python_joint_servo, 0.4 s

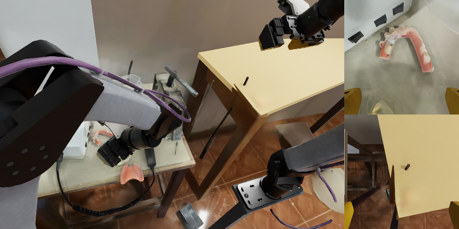R joints -13 78 98 -82 -6 -11, 280 -358 299, 47 -1 -88, -1 -100 0, 93. L joints -60 110 65 -52 -38 -103, 238 97 26, 49 39 -78, 63 -77 2, 79. Camera -105 123 549, 59 -32 -74, -31 -94 16
right.servo_j([-0.234, 1.358, 1.704, -1.438, -0.102, -0.195])
right.gripper.move(0.093)
left.servo_j([-1.053, 1.922, 1.136, -0.902, -0.670, -1.790])
left.gripper.move(0.079)

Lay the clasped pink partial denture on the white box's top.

left.servo_j([-1.037, 1.930, 1.142, -0.904, -0.738, -1.782])
left.gripper.move(0.078)
